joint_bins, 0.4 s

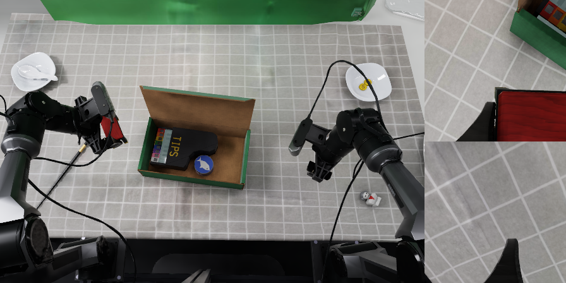R joints 9 82 -51 5 65 -55, 223 -241 94, -5 6 -100, 89 -45 -7, 60. L joints 11 83 -57 -28 63 88, 292 269 128, 20 -36 -91, -90 -44 -3, 76. Camera 2 2 856, 34 2 -94, 2 -100 -2

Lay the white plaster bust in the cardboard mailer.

77 115 147 126 124 77 154 128 127 127 128 128 128 164
